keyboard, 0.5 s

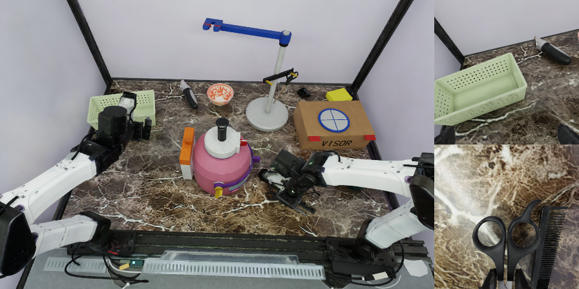R 225 829 345, -12 99 8, 60 1 80, 16. L -275 661 557, -1 43 90, 97 21 -9, 91. Camera 863, 0 83 56, 100 0 0

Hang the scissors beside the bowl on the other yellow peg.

R> a1 r10 w1 x16
